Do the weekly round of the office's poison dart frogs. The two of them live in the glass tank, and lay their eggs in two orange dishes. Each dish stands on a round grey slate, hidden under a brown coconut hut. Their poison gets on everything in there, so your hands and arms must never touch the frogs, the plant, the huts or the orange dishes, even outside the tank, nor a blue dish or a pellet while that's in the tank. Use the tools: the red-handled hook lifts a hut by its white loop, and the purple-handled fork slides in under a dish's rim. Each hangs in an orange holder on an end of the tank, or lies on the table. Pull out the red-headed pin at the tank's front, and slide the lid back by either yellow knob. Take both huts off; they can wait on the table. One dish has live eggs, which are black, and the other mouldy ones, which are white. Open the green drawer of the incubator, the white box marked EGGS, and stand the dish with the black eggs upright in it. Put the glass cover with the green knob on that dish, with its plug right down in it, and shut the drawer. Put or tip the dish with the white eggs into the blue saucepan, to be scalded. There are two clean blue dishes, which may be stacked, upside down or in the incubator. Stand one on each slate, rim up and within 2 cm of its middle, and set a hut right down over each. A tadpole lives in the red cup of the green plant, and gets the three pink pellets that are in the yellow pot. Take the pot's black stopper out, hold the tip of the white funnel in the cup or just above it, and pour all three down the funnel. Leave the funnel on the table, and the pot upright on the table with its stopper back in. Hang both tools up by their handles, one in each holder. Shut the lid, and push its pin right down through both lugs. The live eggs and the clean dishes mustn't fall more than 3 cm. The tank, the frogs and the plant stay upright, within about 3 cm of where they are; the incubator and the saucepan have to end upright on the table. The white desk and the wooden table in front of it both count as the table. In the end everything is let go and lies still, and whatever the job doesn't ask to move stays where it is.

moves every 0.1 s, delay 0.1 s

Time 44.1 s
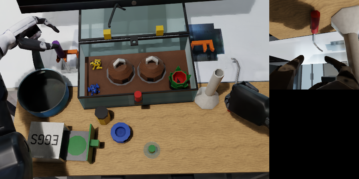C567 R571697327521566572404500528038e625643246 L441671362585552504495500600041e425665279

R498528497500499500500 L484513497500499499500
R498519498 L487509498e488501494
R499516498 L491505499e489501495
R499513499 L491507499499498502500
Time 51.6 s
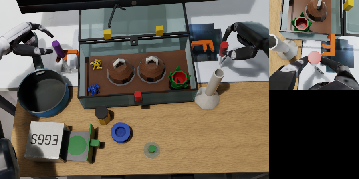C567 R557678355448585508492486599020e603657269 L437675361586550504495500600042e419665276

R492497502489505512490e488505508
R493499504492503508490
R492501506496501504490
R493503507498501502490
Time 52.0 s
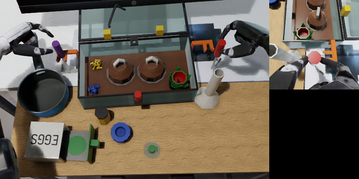C567 R556678356439579502498496600020e599658272 L437675361586550504495500600042e419665276

R494503507498501502490
R494503506
R495501504
R496500502
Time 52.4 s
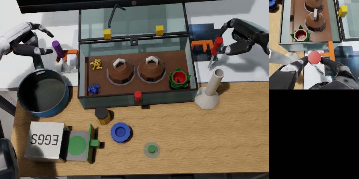C567 R554678358438578501499498600020e597658273 L437675361586550504495500600042e419665276

R498500501
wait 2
Re508488500
Re516475500
R506500501e518466500
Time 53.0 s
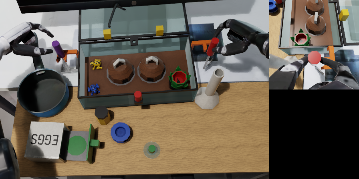C567 R551680357437577499497499600020e599654274 L437675361586550504495500600042e419665276

R508496502e517461501
R507495504e514458503
R508495505e510467502
R509494505501503501490
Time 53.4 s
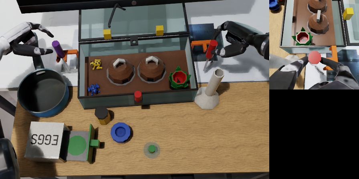C567 R551680357438579498496499600020e602645274 L437675361586550504495500600042e419665276

R507497503500503502490
R504502501
R502503500
R501503499
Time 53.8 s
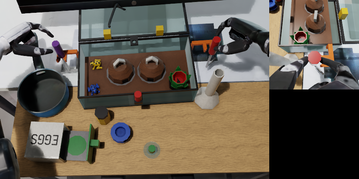C567 R553678358438578500498498600020e604642275 L437675361586550504495500600042e419665276

R501503499
hold
hold
hold
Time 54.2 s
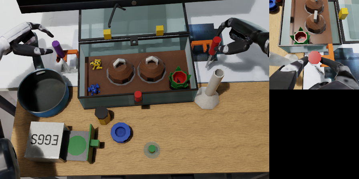C567 R553678358437578500498498600020e604640275 L437675361586550504495500600042e419665276

hold
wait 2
R498501504
R496503508500502500490
R495503512
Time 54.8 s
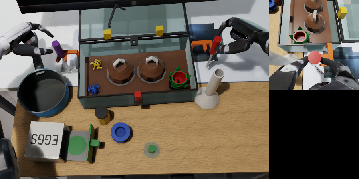C567 R554678359437578501499498600020e603640275 L437675361586550504495500600042e419665276

R493503514
R494502516
R495502516
R496501511
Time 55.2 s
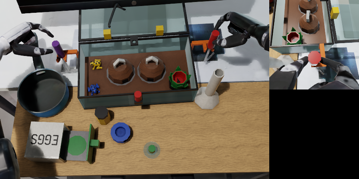C567 R553679365437577502500498600020e599641279 L437675361586550504495500600042e419665276

R496501504
R497501500
R499502499
R499508499
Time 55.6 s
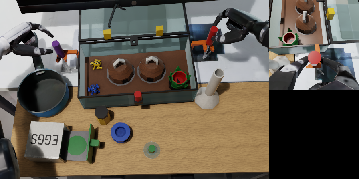C567 R552679367437577503501497600020e596641281 L437675361586550504495500600042e419665276

R499512498
R499513498
R500509499
R500505500
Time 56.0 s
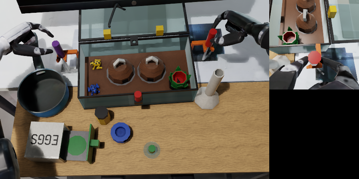C567 R552681367437578502500498600020e595642281 L437675361586550504495500600042e419665276

R500503500499500500534
R499502500499499500534
R499502500500499500523
R498501499500500500507
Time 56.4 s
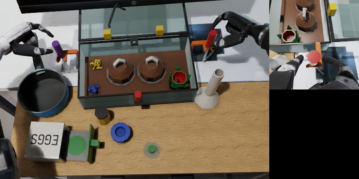C567 R553682367437578501500498600041e595642281 L437675361586550504495500600042e419665276

hold
hold
hold
R502499500501504502500
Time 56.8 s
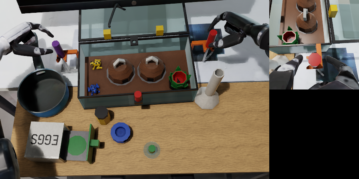C567 R552682367437578501500498600043e595643281 L437675361586550504495500600042e419665276

R502497500501508505500
R503499498502512507500
R504501497503515508500
R503504495502515509500
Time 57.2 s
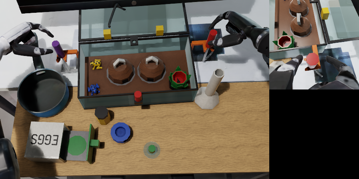C567 R552681368433573513513495599043e598645278 L437675361586550504495500600042e419665276

R503505495501515509500e512510487
R503506495502516509500e510508489
R503505495502515507500
R502504495502514507500
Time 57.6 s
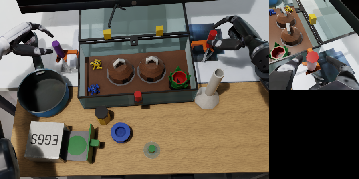C567 R553680368429563532536494593043e602649274 L437675361586550504495500600042e419665276

R500502496502515508500
R498503496502515508500
R499504496502514507500
R498502496503514508500
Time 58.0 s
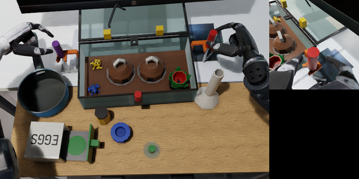C567 R554681367432553550557496582043e602652272 L437675361586550504495500600042e419665276

R497503496503514509500
R496504496501511508500
R496505497500509506500e495500504
R496503498500504503500e498495504
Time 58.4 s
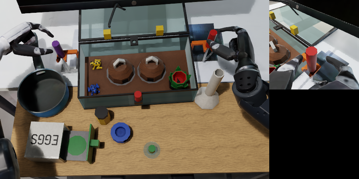C567 R555681366438544565572500570043e601656272 L437675361586550504495500600042e419665276

R497498499
R498495501
R499498500
hold
